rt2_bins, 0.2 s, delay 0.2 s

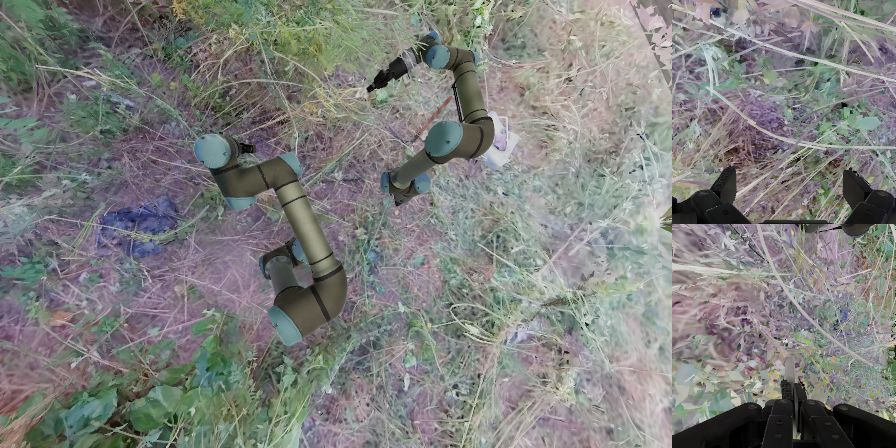R 506 -262 324, 0 82 -57, 0 57 82, 5. L 455 408 402, 39 -19 -90, 44 90 0, 87. Camera 64 443 1243, -3 -26 -97, -48 -84 24

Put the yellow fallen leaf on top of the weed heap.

0 128 128 128 128 128 128 254 129 127 128 127 127 128 0
